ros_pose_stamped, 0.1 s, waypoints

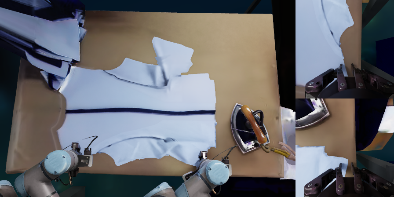R 232 -389 19, -1 0 -100, -100 3 1, 35. L 266 140 20, -1 0 -100, -100 4 1, 35. Camera 322 -143 1250, 17 -1 -99, 0 -100 2
right_pose: {position: {x: 0.2321, y: -0.3891, z: 0.0192}, orientation: {x: 0.696, y: -0.718, z: -0.001, w: 0.003}}
right_gripper: {position: 0.0352}
left_pose: {position: {x: 0.2661, y: 0.1395, z: 0.0198}, orientation: {x: 0.694, y: -0.720, z: -0.003, w: 0.001}}
left_gripper: {position: 0.0345}

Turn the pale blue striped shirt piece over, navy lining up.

right_pose: {position: {x: 0.2321, y: -0.3891, z: 0.0132}, orientation: {x: 0.699, y: -0.715, z: 0.001, w: 0.002}}
right_gripper: {position: 0.0359}
left_pose: {position: {x: 0.2661, y: 0.1395, z: 0.0138}, orientation: {x: 0.695, y: -0.719, z: -0.003, w: 0.000}}
left_gripper: {position: 0.0349}
